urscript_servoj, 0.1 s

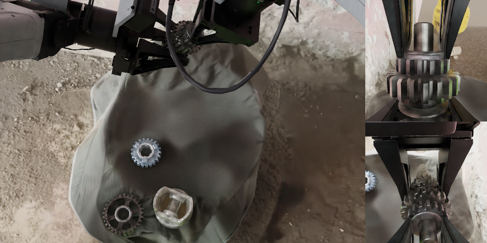R joints 28 122 113 -62 -27 -52, 391 -14 153, 4 53 -85, 100 -9 -1, 26. L joints -18 124 76 1 71 43, 392 13 105, -8 -97 -25, -100 7 4, 39. Camera 25 -15 702, 39 3 -92, 4 -100 -2
servoj([0.4894, 2.1323, 1.9649, -1.0754, -0.4664, -0.9083]) # right
rq_move(187) # right
servoj([-0.3223, 2.1651, 1.3258, 0.0205, 1.2324, 0.7474]) # left
rq_move(155) # left

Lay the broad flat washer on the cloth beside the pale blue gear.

servoj([0.4790, 2.1237, 1.9850, -1.1077, -0.4698, -0.9189]) # right
rq_move(200) # right
servoj([-0.3222, 2.1647, 1.3366, 0.0001, 1.2441, 0.7689]) # left
rq_move(255) # left
